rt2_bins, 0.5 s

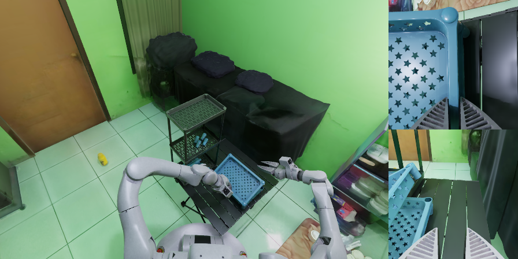R 611 -355 136, 58 62 -53, 73 -69 0, 34. L 460 -146 71, 22 -48 -85, -59 63 -50, 12. Camera -125 59 1187, 70 2 -72, 5 -100 2

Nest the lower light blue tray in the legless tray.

0 128 128 128 128 128 128 180 131 126 128 165 163 131 255
